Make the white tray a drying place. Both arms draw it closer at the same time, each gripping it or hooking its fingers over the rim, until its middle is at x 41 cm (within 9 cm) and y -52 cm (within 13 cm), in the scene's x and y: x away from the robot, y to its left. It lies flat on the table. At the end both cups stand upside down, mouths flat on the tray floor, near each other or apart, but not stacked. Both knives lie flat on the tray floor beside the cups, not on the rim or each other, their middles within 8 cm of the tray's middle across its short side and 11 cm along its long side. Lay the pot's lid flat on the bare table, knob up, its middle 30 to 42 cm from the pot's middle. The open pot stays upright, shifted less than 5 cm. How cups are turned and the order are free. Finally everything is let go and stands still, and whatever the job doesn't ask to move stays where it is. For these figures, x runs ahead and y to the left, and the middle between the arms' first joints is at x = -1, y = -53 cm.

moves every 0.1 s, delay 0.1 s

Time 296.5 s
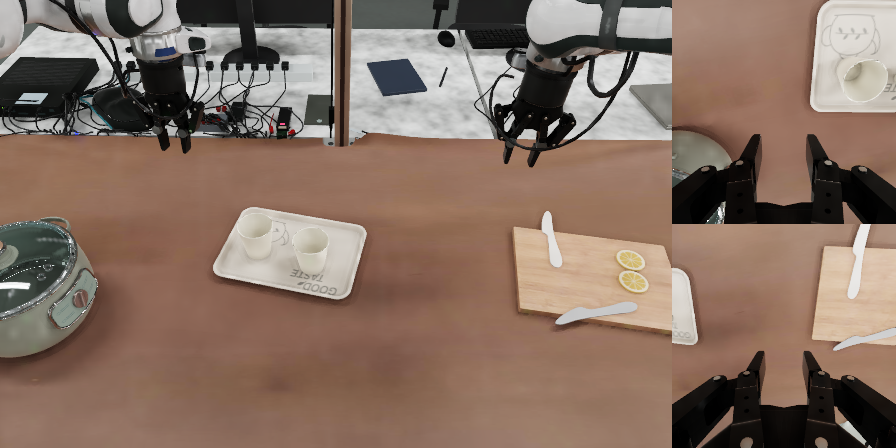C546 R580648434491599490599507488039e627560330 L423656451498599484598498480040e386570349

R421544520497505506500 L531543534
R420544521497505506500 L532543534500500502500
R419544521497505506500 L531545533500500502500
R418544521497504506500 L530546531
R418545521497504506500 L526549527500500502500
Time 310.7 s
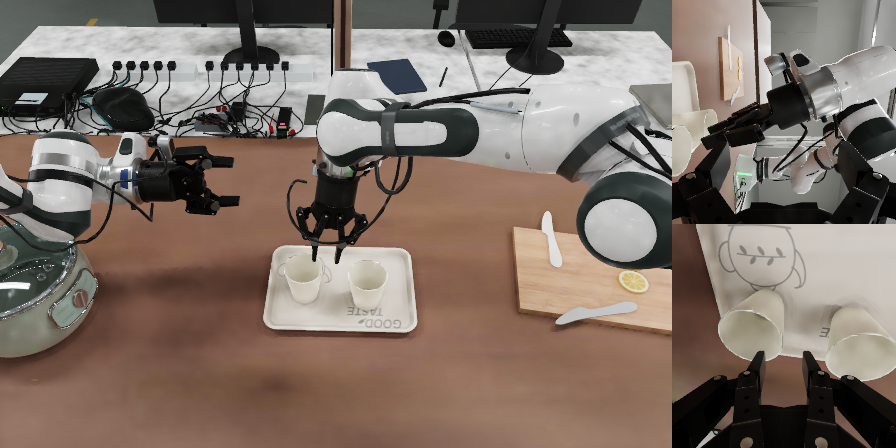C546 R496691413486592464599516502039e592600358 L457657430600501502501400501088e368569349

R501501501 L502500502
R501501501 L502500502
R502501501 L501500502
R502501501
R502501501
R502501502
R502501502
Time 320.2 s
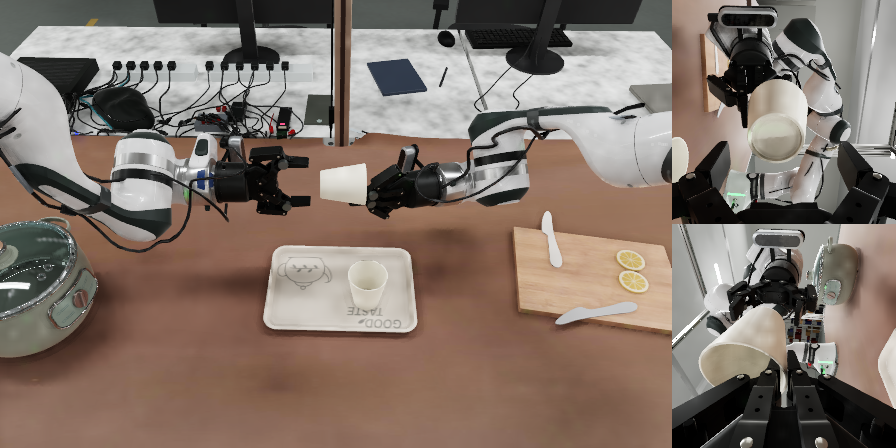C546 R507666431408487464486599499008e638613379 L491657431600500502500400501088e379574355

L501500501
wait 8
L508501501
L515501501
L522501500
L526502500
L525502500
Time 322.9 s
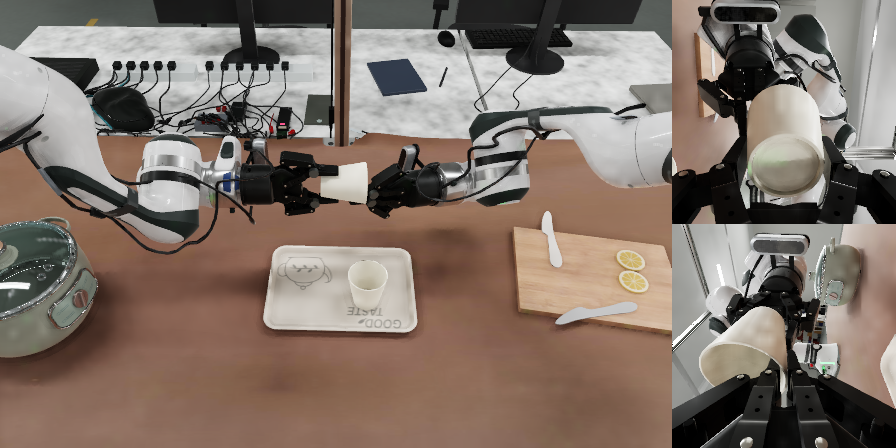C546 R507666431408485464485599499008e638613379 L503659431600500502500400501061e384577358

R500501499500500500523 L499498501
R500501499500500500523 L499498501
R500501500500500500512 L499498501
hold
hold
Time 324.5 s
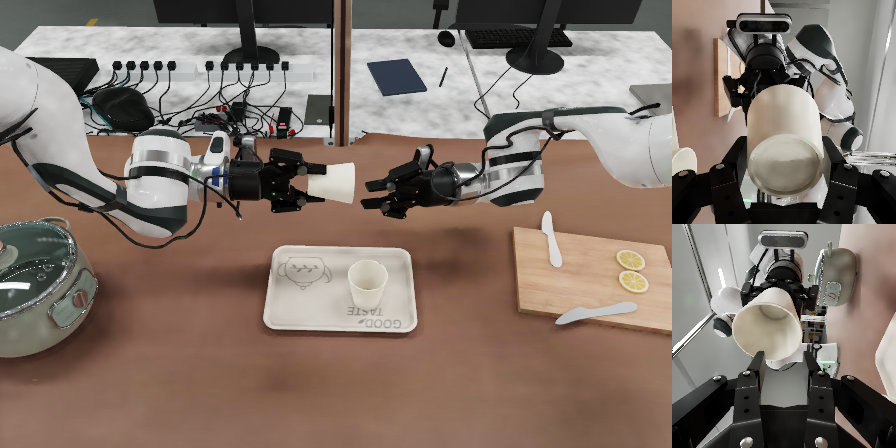C546 R517667433407486466487599497039e642611378 L496662434600509502509401504061e382576357

R519506479495494464500 L486513483493505535490
R510508478495494460500 L488515484494504535490
R507511479496494459500 L487517487495504535490
R509513482497495459500 L486518490496503535490
R511514486499497459500 L486518493498503535490
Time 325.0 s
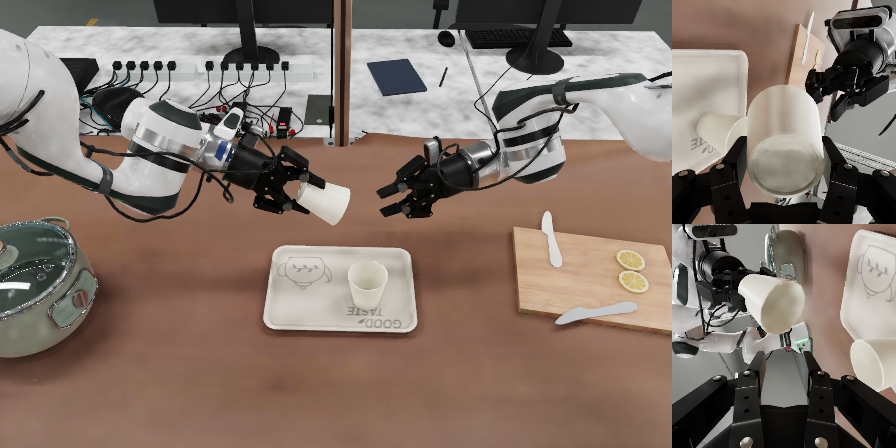C546 R522668428410517459523597488039e640595371 L492668430586550494551415512061e387569348

R513514488500498460500 L486517496499502534490
R514513490502498461500 L486517497501502534490
R515511491503499461500 L486517497502502534490
R515509493505499462500 L486516498504502534490
R514507496507499463500 L486516498505503533490
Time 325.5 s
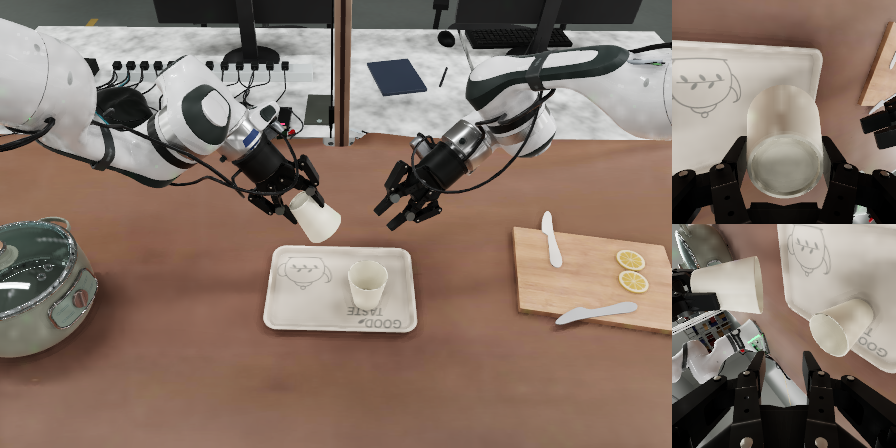C546 R523674422429553454564576490039e630584363 L488676428556582491583445510061e395568344

R514505499509499463500 L486516498505503533490
R513504500510499464500 L485517499505504534490
R513503501511499465500 L485527501506503533490
R514501500511499465500 L485537504506503533490
R512514495510499468500 L488548505504502525490
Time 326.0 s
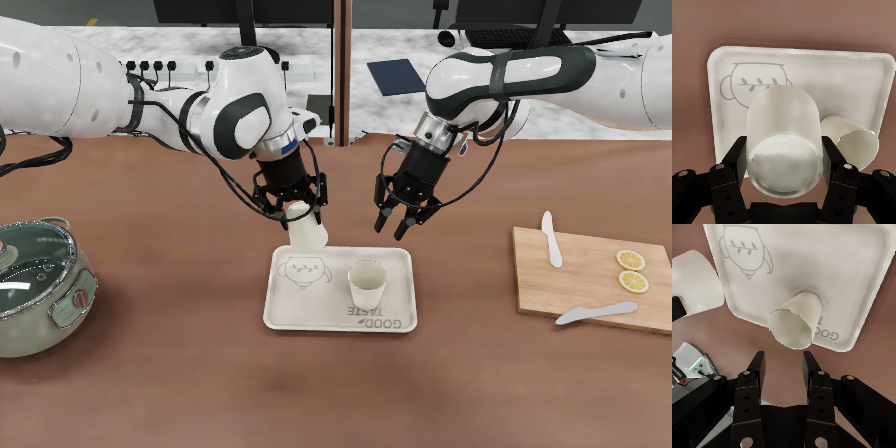C546 R525678418461582458590543499039e619580357 L484682426518598497598482504061e403570342

R510527491509500472500 L491555507503501517490
R508533492506501480500 L491552509501501510490
R507534494504501488500 L490545511502500507490
R507524503504502493500 L491527512502500505490
R509513509504502496500 L493512510503500504490
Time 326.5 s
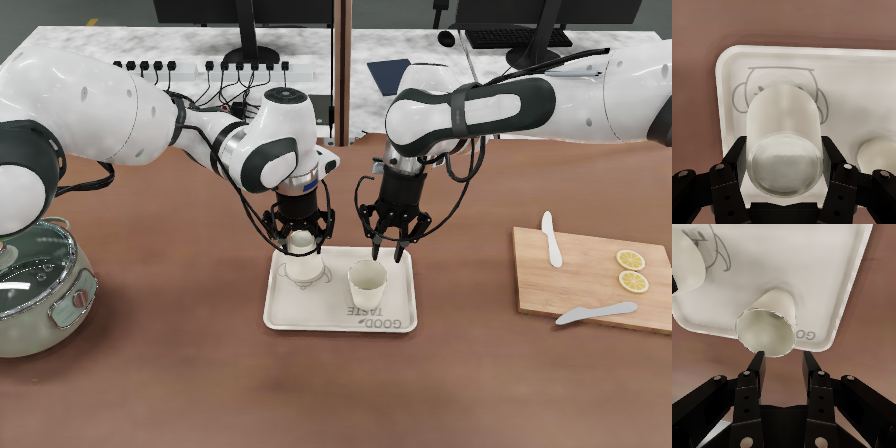C546 R525689411484591462598519504039e610581354 L483701425503600498600497503061e412578346

R509503512504503496500 L494501509503501504490
R508497512504502496500 L494497508503501504490
R507496511504502497500 L493497507502501504490
R507495511504502497500 L493499506502501504490
R507495511504502497500 L492499505502501504490
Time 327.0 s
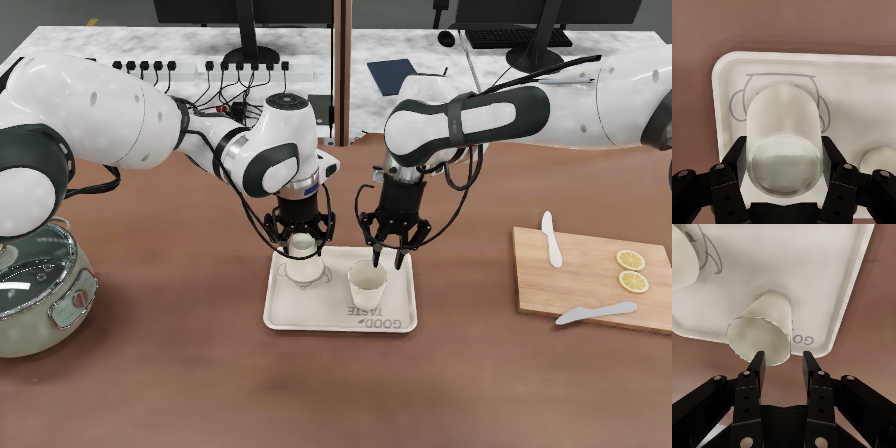C546 R525692411485591461598518503039e610582355 L484702426503600498600497503061e412579347

R507495511504502497500 L492500505502501504490
R507495511504502497500 L492500505502501504490
R507495511504502497500 L492500505502501504490
R506495509504502497500 L492500505502501504490
R504495506503501497500 L492500505502501504490
R503495503 L493500504501500503490
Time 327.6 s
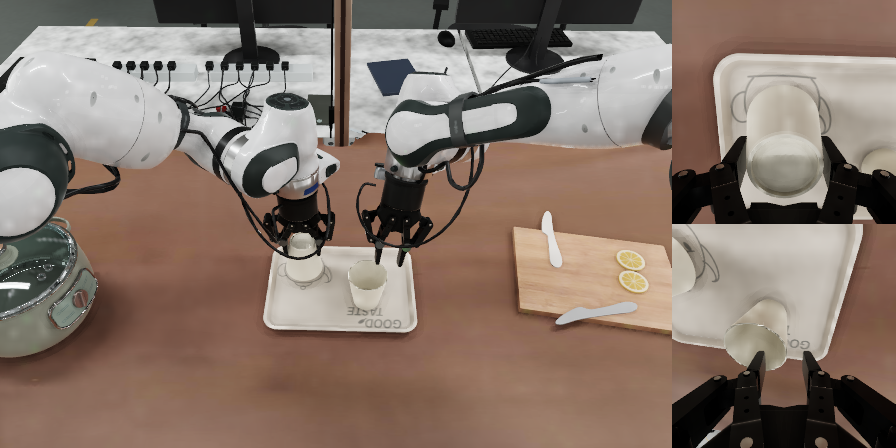C546 R526692413486592464599516502039e610582355 L483702426502600499600498502061e412579347

R501496501 L496500502
R501497500 L497499500
R501498500
R501498500
R501498500
R501498500
R501498500
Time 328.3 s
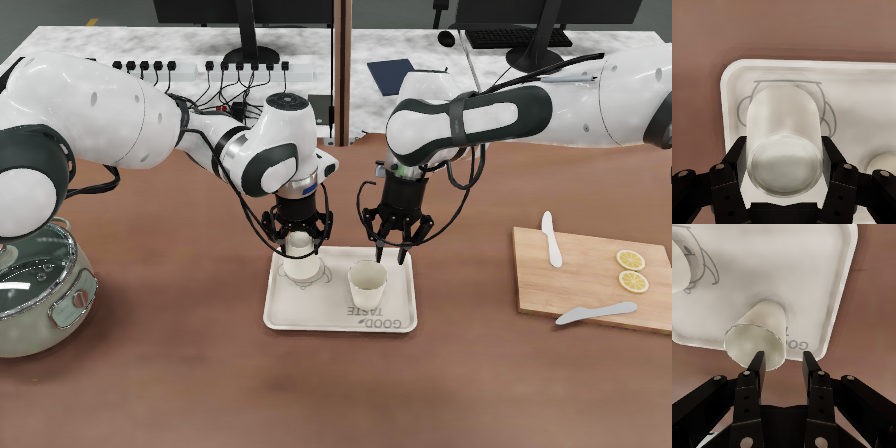C546 R527692414486593465599516502039e610581355 L482702427501600500600499502061e413579347

R501498500
R500498500
hold
hold
hold
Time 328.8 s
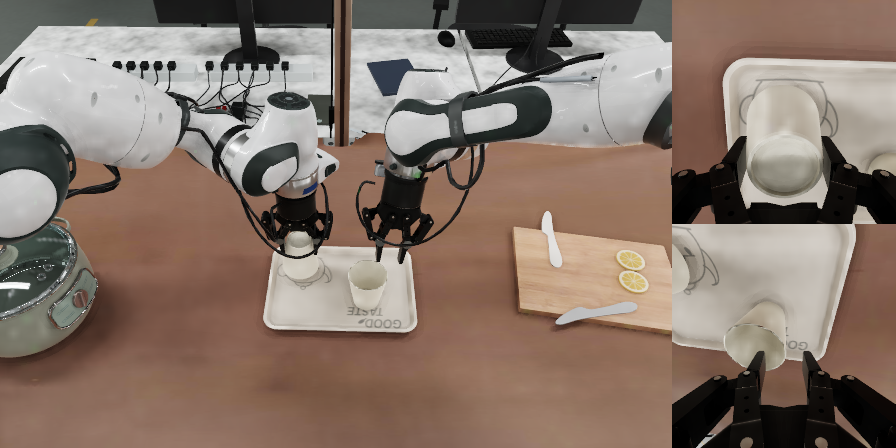C546 R527691414487593466599515502039e610581354 L482702427500600500600500502061e413580347

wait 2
R500508496 L500504499
R498517492 L500508499
R497526489 L500511498
R495534487 L501514498
R494537488 L501516498
R494537489 L502516499
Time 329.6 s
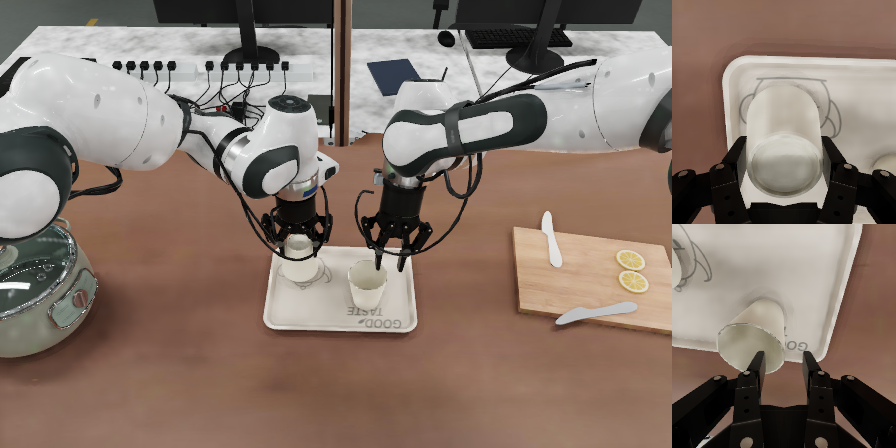C546 R526696411488593465599514503039e609581354 L481704426499600499600501502061e413580347

R495528493 L502513501
R497518497 L502509502
R498511500500501501460 L502506502502500499514
R498507501500501501460 L502504503502500499513
R498506501501501502463 L502503503502500499513
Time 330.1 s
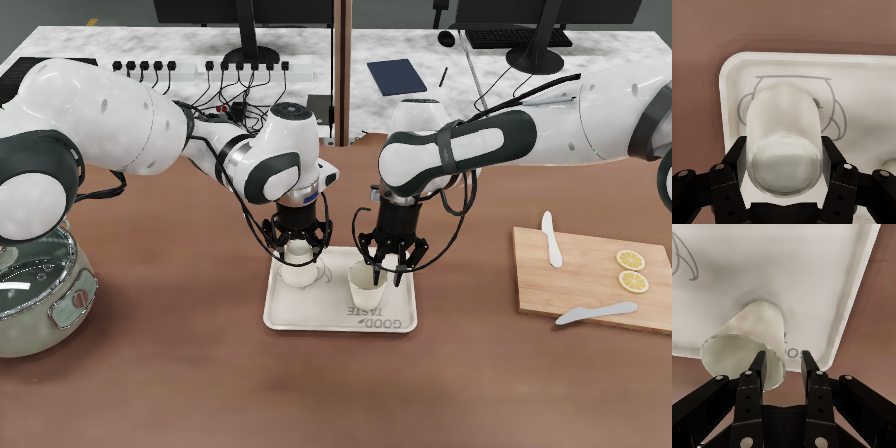C546 R526702408488593465599514503029e607583355 L481707426499600498600501502064e414581348

R498506501501501502478 L502503503502500499507
R498506500500501502492 L503503502
R498506500500501501492 L503503502
R498506500500501501492 L503503502
R498506500 L502503503
R498506500 L502503503
R498506500 L501504502
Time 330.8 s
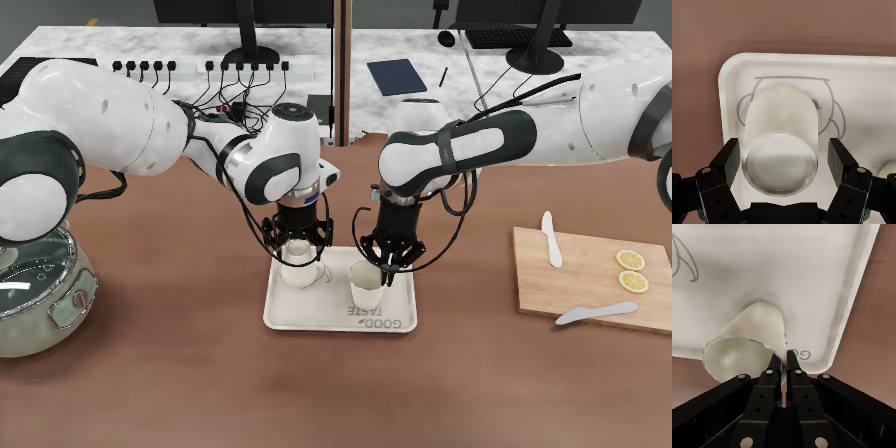C546 R526702408488593465599514502007e607583355 L481707426498600499600502502074e414581348

R498506500 L501504501
R499493500 L501491501
R501481500 L501479501
R503457501500501504492 L501454501501500497500
R504433502499501506492 L499433499500500497500
R501428504496501515492 L496428497497499489514
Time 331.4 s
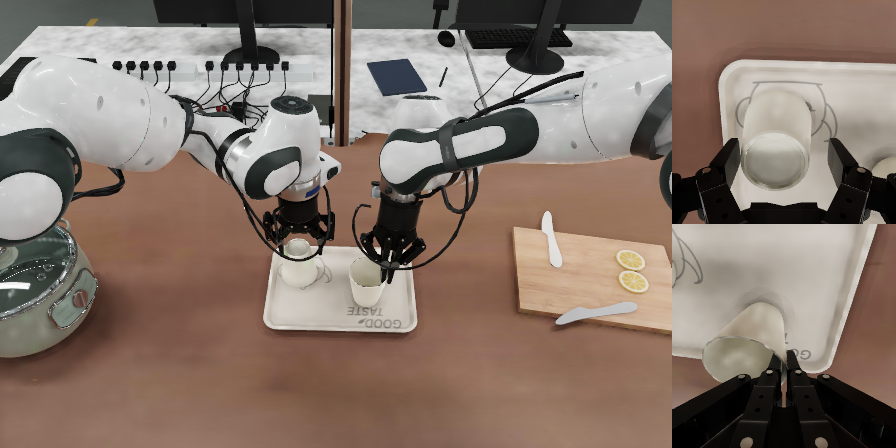C546 R526699410487593466599514502007e609582355 L482701428500600501600500502074e413579347

R497433503492501523492 L494433495494498480514
R494451505490501529492 L492452493492498472512
R493470505490501531492 L488470491491499469500
R490481505490501532492 L488481491492499467500
R485484506491501534492 L490484491494498467500
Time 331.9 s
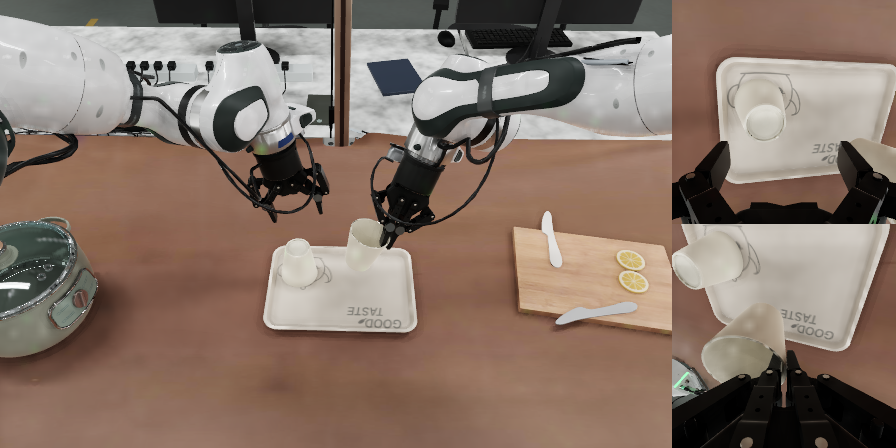C546 R524681415461583461591541496007e617577353 L482680430525597494597475506088e402570343

R480484509493501535492 L492482492496498467500
R478483512495501535492 L493479493498497467500
R477481514497501536492 L493477493500497467500
R477479515498502536492 L492476494501497468500
R477478517500502537492 L491477494503497468500
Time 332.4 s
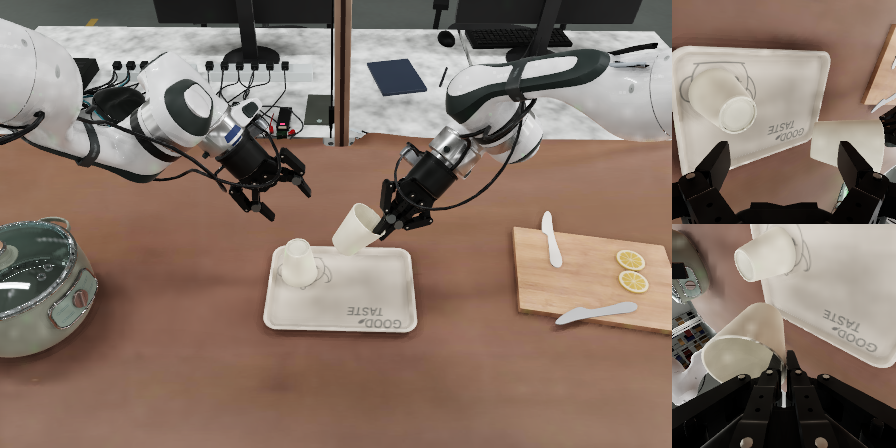C546 R520678418432559456569572490007e625581360 L480674430564577490577438512088e391567344

R478476518501502537492 L491476494503497468500
R478475519502502538492 L491475494505497468500
R478473521503503538492 L491474495506497468500
R479471522504503539492 L491474496507496468500
R480469523506503539492 L492475498508495468500
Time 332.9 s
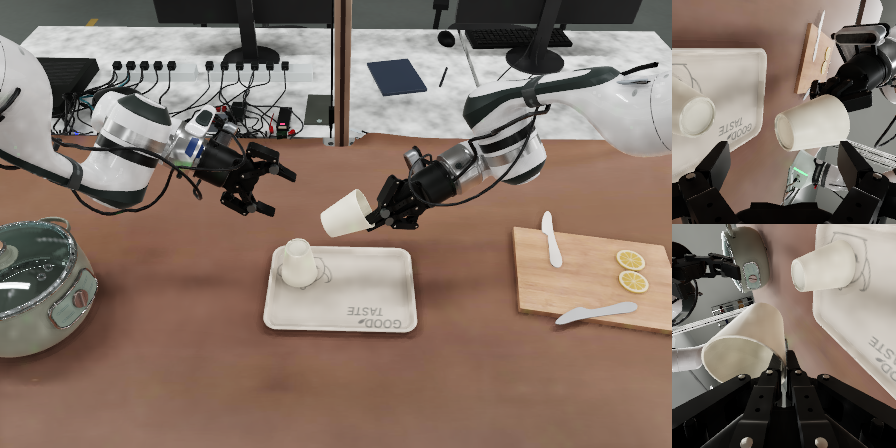C546 R514675422414529459536593491007e632591368 L478667431589545493546412511088e383567346

R482469523506503539492 L494478500509495468500
R483468524506504538492 L495480502509495468500
R486470523505504533492 L517484504508495473500
R489472522504504528492 L539487506506494478500
R493475518503503520492 L548491506504495485500
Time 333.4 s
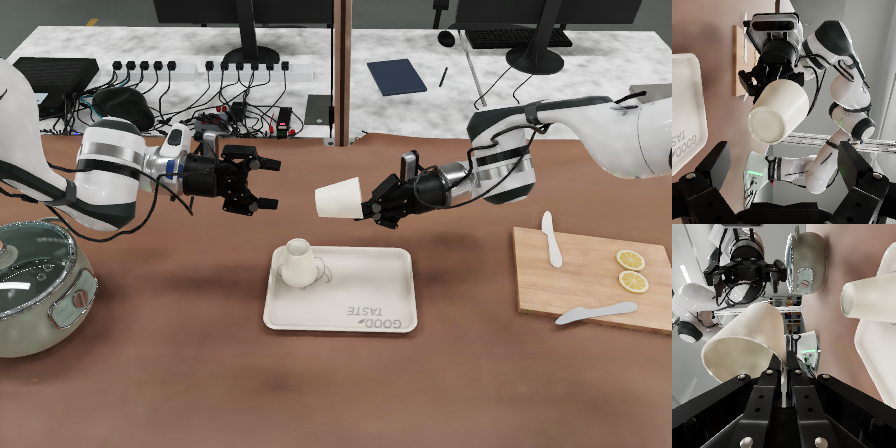C546 R509672427408499461500600497007e636605376 L478659430599511498511401503088e378569350

R496476515502503515492 L549492506503496491500
R498476512501503511492 L532495509502496495500
R499476509501502509492 L516498512502495497500
R499477507501502508492 L505499512502495498500
R500478507501502508492 L500500512502494498500
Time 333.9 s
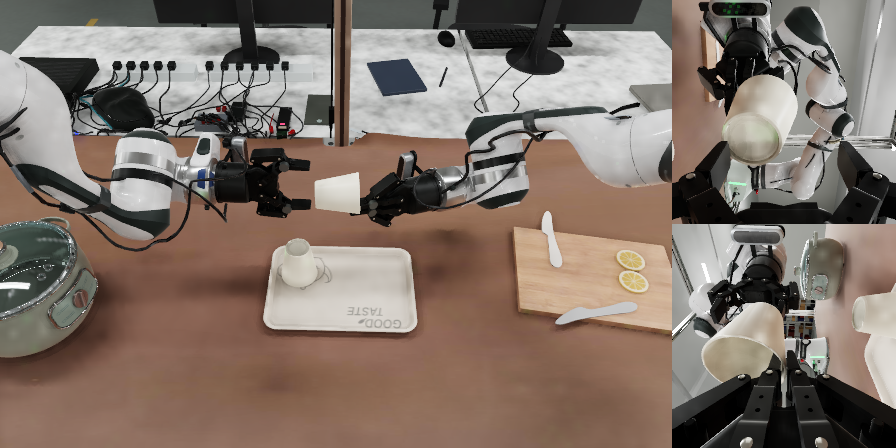C546 R507671429408492462492600498007e636612378 L492657428600501497501400502088e381574355

R500480506501502508492 L499500511502494499500
R500480506501502508492 L499500510502495499500
R500480506501502508492 L499500510502495499500
R500480506501502508492 L499500510502495499500
R500480506500502508492 L499500509502495499500
R501484506500502506492 L499500509501495499500
R501490505500501504492 L499500509501495499500
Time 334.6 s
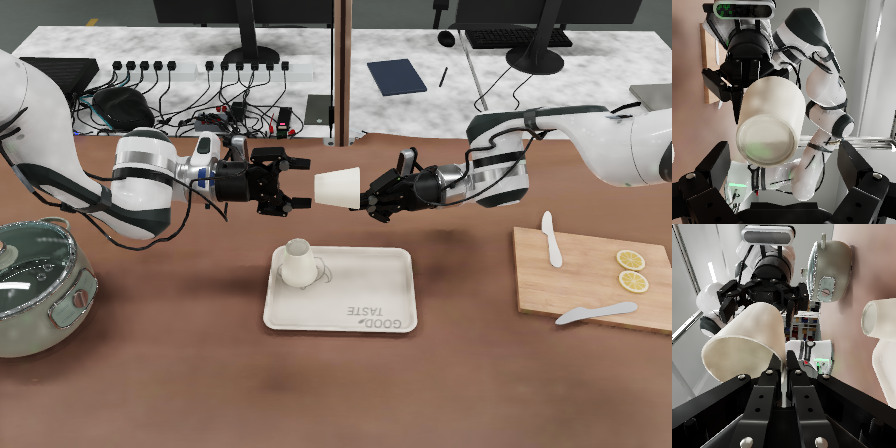C546 R507668430408489463488599499007e637611378 L492657429600501498501400501088e381574355

R501493504500501503492 L499500509501495499500
R501494503500501503492 L499500509501495499500
R500494502500501503492 L499500509501495499500
R500494502500501503492 L500500507502496499500
R500494502 L500500504501497499500
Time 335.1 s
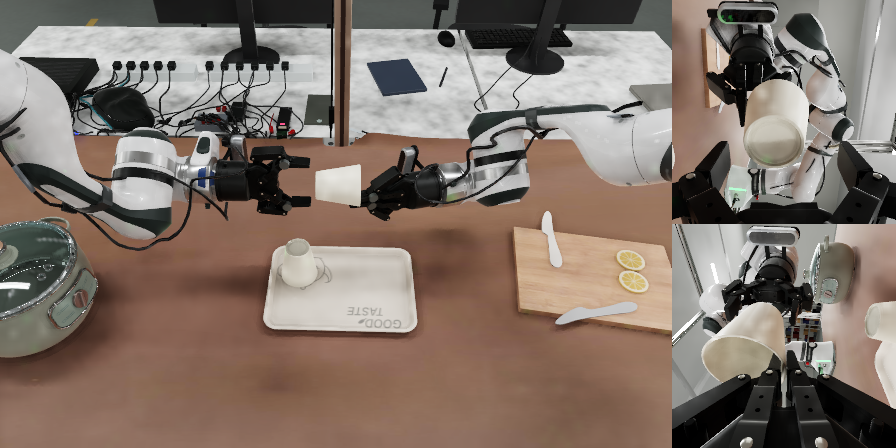C546 R507667430408488463487599499007e637611378 L492657431600501500501400501088e381574355

R500495502
R501495502
R501496502
R501496502
R500496501
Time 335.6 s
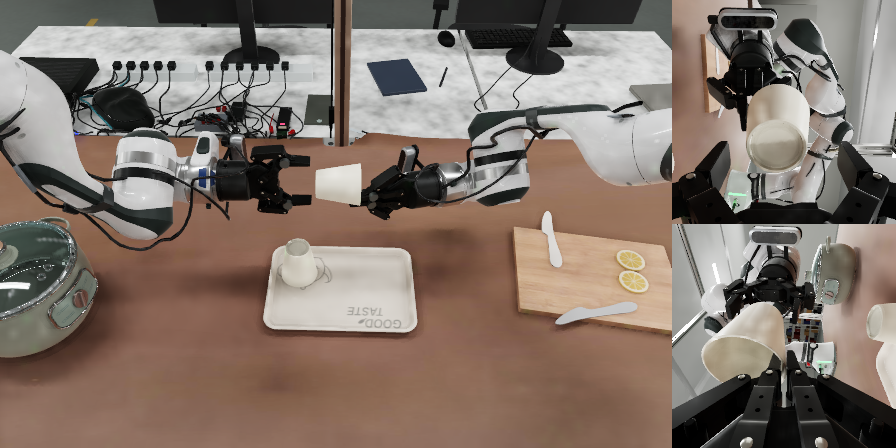C546 R507667430408487464487599500007e637611378 L492657431600501502501400501088e381574355

R500497501
R500497501
R500497501
R500497501
R500497501 L499500498
R500497501
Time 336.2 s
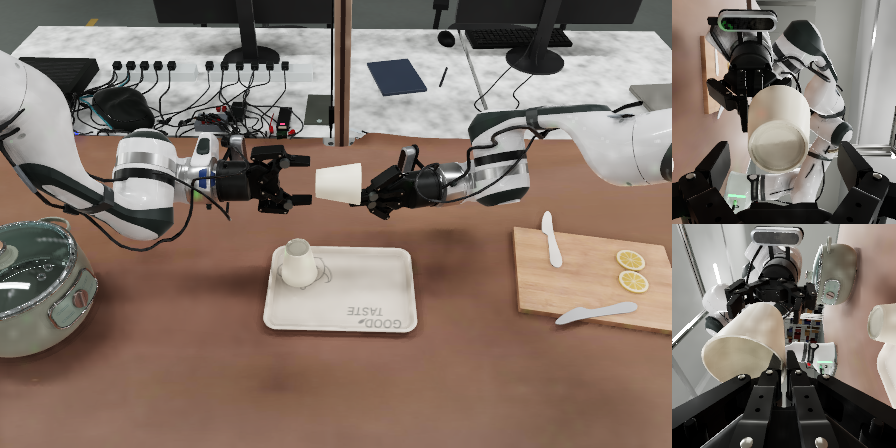C546 R507666430408487464486599500007e637612378 L492657432600500502500400500088e380574355

hold
hold
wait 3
L509499499
L518499500
L526499500
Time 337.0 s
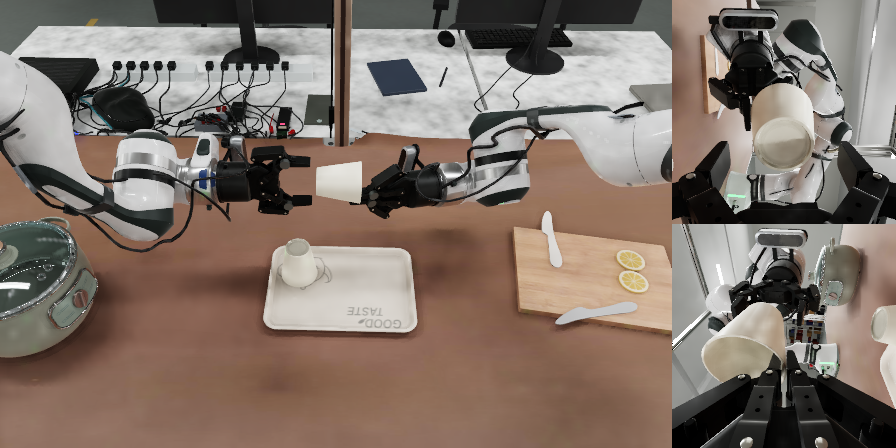C546 R507666431408486464485599499007e637612378 L492657431600500503500400501088e381574355

L530500502
L524501504501501500460
L517502507501501500460
L510503508501501499460
L506503509500500499460
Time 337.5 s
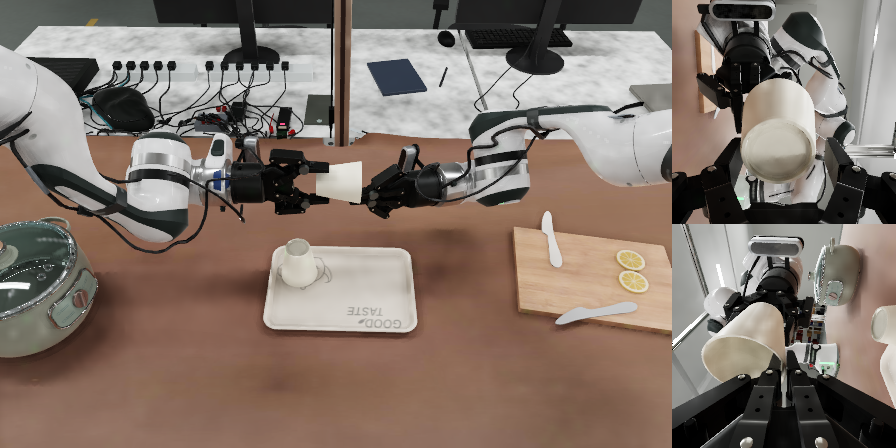C546 R507665431408485464485599499007e637612378 L499657429600501502501400500064e383574355

R500503499 L506500508500501499460
R499503499 L506500508500501499460
R499502499 L506500508500501499460
R499502499 L506500508
R499502499 L506500508
R499502499 L506500508
R499502498 L506500507
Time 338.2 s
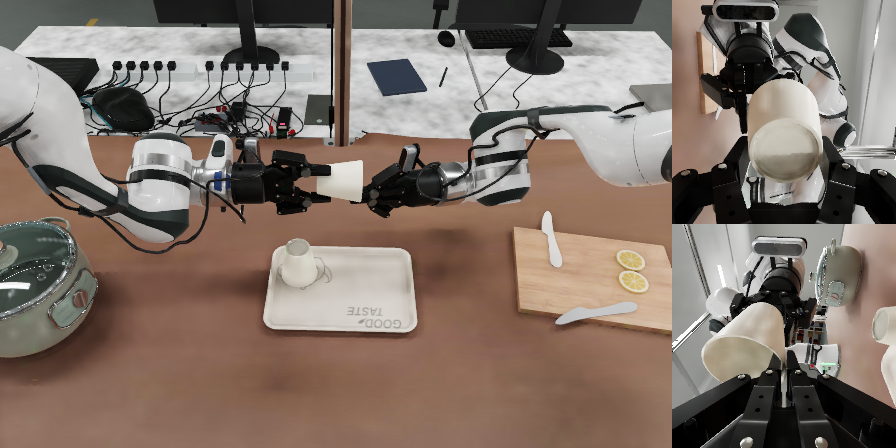C546 R508665431408485464484599499007e638612378 L499657430600501502501400501059e383575356

R498503497500499499524 L505500506
R497503495500499499524 L504500504
R495502494500498499524 L502499502
R496502495500499499513
R498502496 L497501496
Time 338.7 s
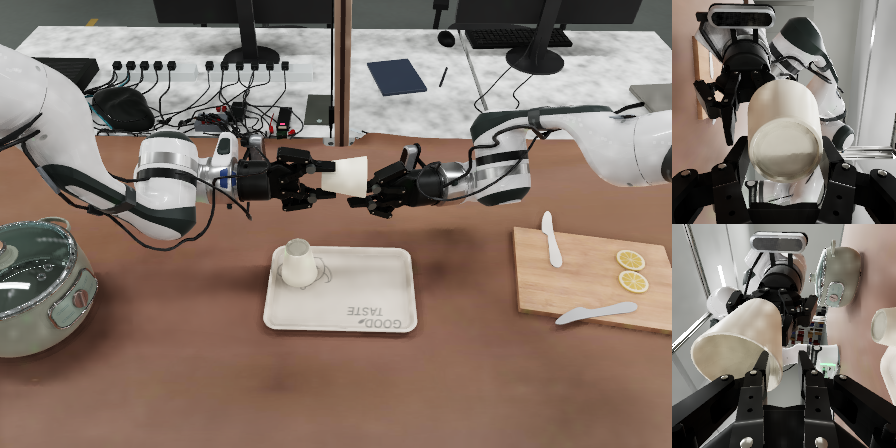C546 R508665432408485465484599499031e638612378 L501657432600499502499400500059e384577358

R499502497 L496500496
R499502497 L495499496
R499502497 L495499496
R499502497 L495499496
R499502497 L495499496
R499502497 L495499496
R499502497 L495499496
R512502497 L483500495500501502490
R525502498 L471500495499501503490
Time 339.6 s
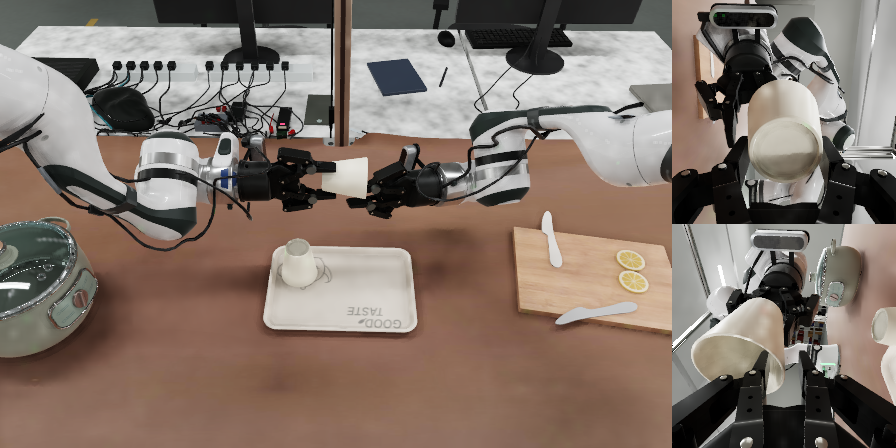C546 R507665431408485464484599499031e638612378 L501658433600500502500400501059e384577358

R551503497503497497520 L474503494495502510490
R574504496507495496520 L481507490491504517490
R585506490515491491519 L493510486488505524490
R586508485521487487506 L502513486488505528490
R580509480525485484500 L508514488488504530490
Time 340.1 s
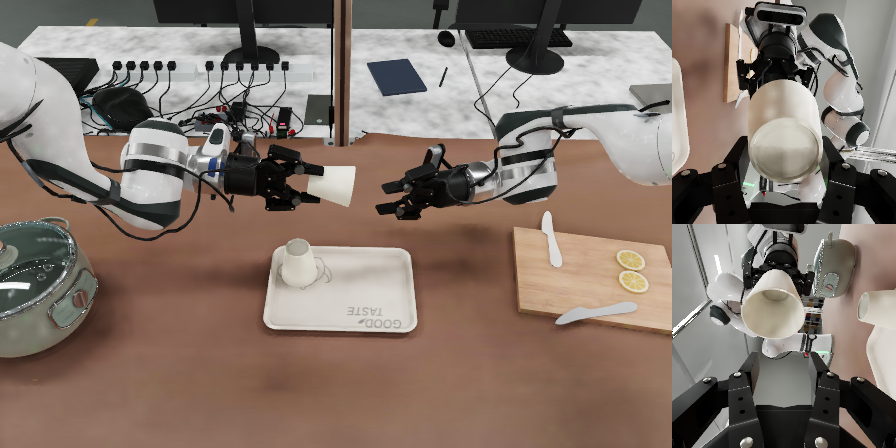C546 R525668431409489459486599505052e645609377 L495662432599516496516402510059e384575355

R574510477526484482500 L510514491489504530490
R571511477527483482500 L510516494490503530490
R572512476527483482500 L509518496491503530490
R574512478527483483500 L509519498494503530490
R577512478527483483500 L509519499496503530490
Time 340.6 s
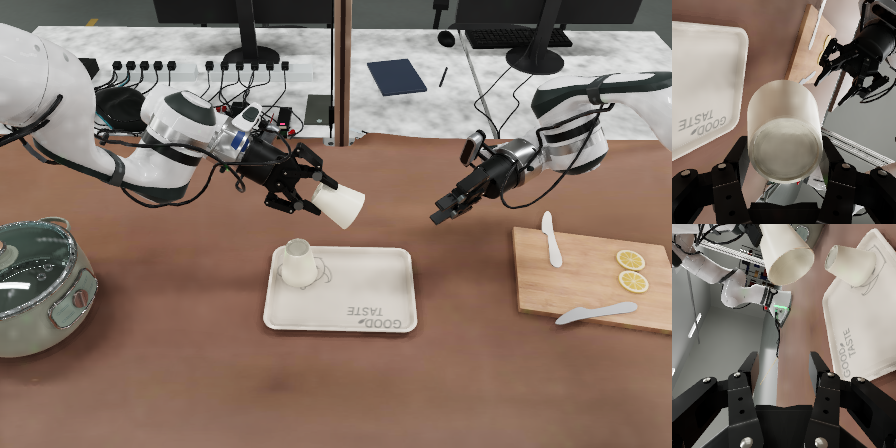C546 R551673426420520444498593535052e650597371 L498668429584552483554419522059e391572351

R578512479526483483500 L511520500500503530490
R579511479526484483500 L513521501502503530490
R580510478526484483500 L515523502505503529490
R580510478526484482500 L515523502507504528490
R580511479527484482500 L514523501509505528490
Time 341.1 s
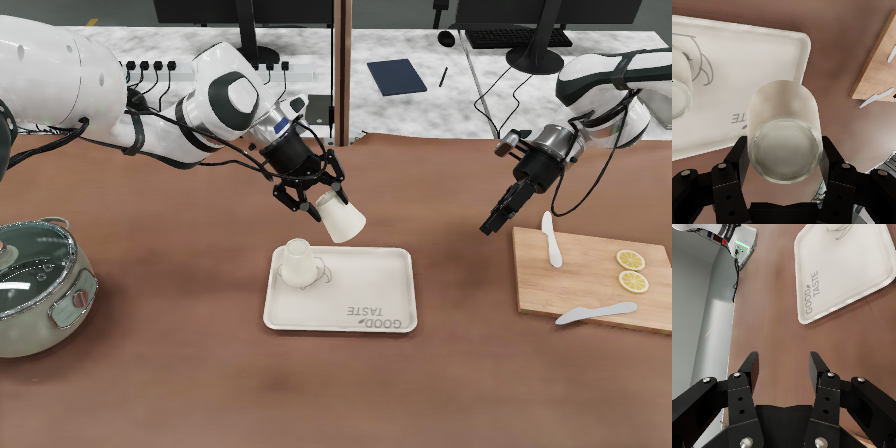C546 R575678420438551441502577564052e650584362 L500674427555582481584448519059e401574348

R580511480528485482500 L513523501510506528490
R581511480528485482500 L512521501511506527490
R582510480528485482500 L512521501511506527490
R583509479527485482500 L512530501511506526490
R583508479527485482500 L511540502511506525490
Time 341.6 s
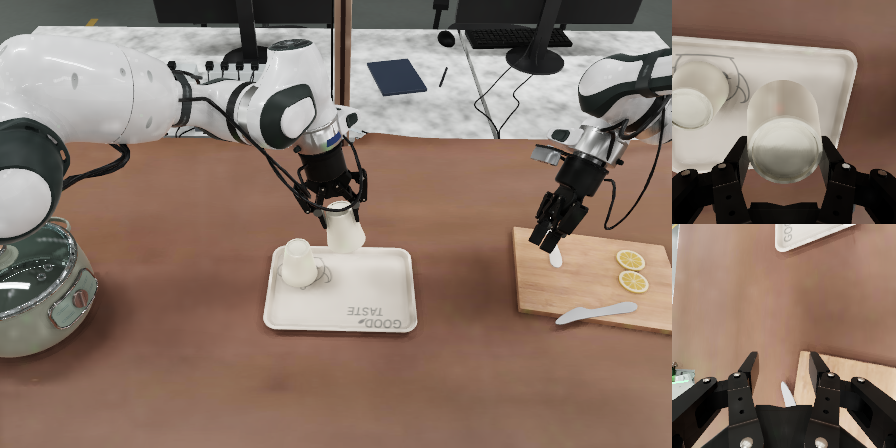C546 R600684416460578452498551586052e647569346 L503680426519598492598481508059e414580346

R583507479527485482500 L510550503507505518490
R583505479528485482500 L507555504504503511490
R583504479528484482500 L503551505501502505490
R584503478528484481500 L500544507
R578516479525486482500 L501527507
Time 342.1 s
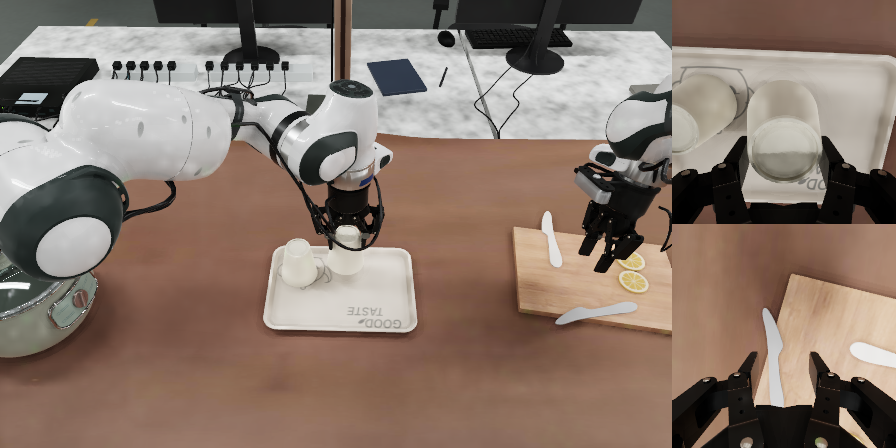C546 R626690411482596477485521597052e641559328 L506697425499600499600501503059e425590346

R572529479523487483500 L502514505
R552538484516491488500 L504505503
R534543488509495492500 L504501502
R520538495504497496500 L503502502
R512534503502499498500 L502503501
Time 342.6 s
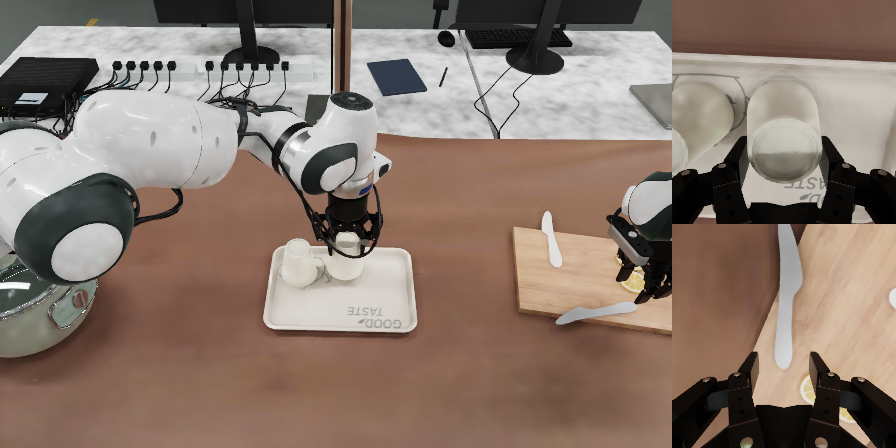C546 R645703404499600498474501596052e638556320 L506701427499600500600501504059e426593348

R509523507 L502504500
R509513508 L501504500
R510504508501502499500 L502504500
R511497509502503498500 L502504500
R511495509502502498500 L502503500
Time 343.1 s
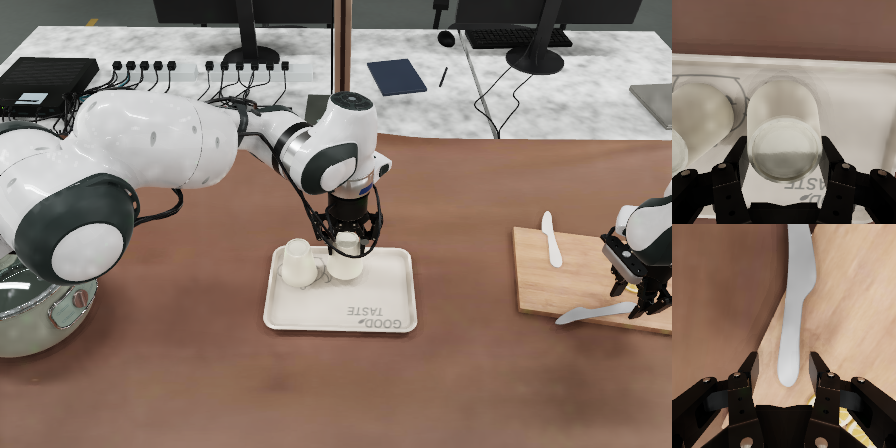C546 R645712403498600498472501596052e642559327 L506702427499600500600501504059e426593348

R511495509502502498500 L502503500
R511495508502502498500 L502503500
R511495508502502498500 L502503500
R511495508501502498500 L502503500
R511496507501502498500 L502503500
R511496507501502498500 L502502500
R511496507501502498500
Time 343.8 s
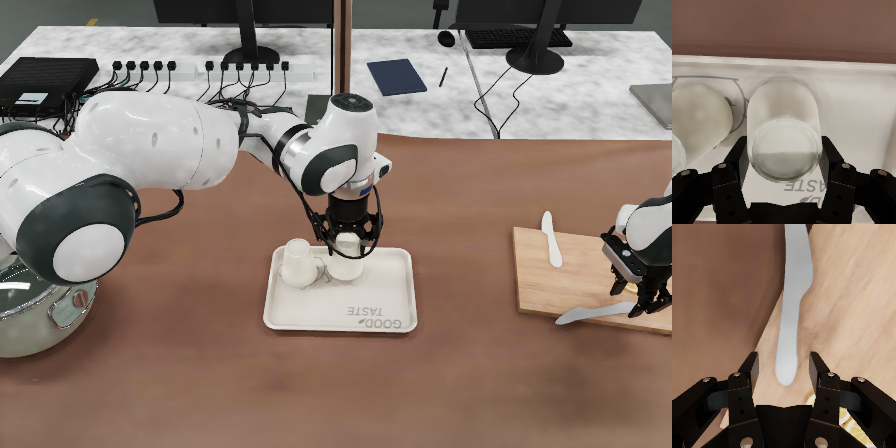C546 R645711404498600499472501596052e643559327 L506702427499600500600501503059e426593348

R511496507501502498500
R511496507501502498500
R509496506
R506497504
R503499501
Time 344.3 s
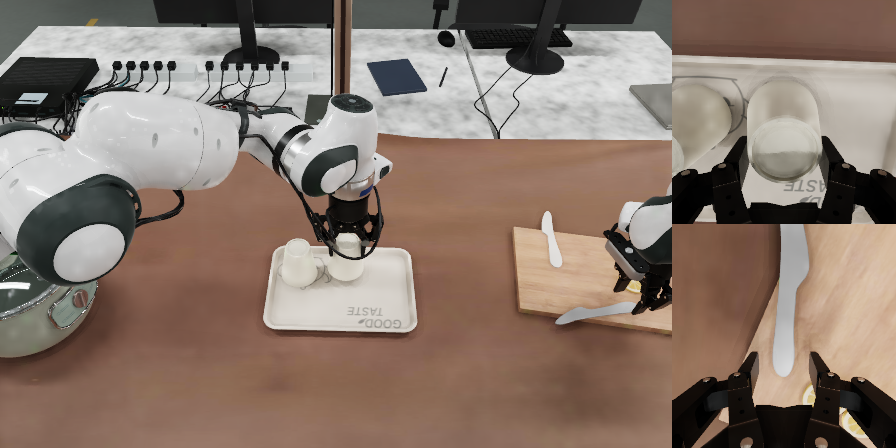C546 R647711405499600500473500596052e643559327 L506702427499600500600501503059e426593348

hold
hold
hold
hold
R501505499 L500501499
R501511499 L500502498
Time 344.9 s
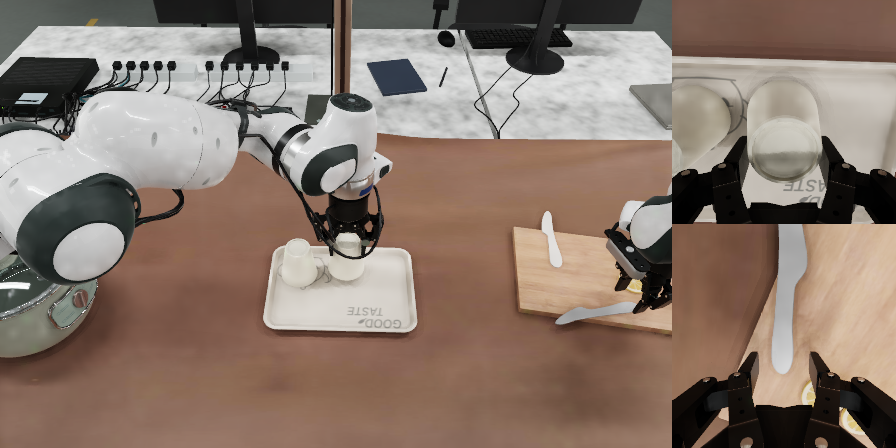C546 R647710406500600500473500596052e643559327 L506702427500600500600500502059e426594348

R500515499 L500502498
R499518501 L500503497
R497516502 L500503497
R497513503 L499504497
R496510503 L499504497
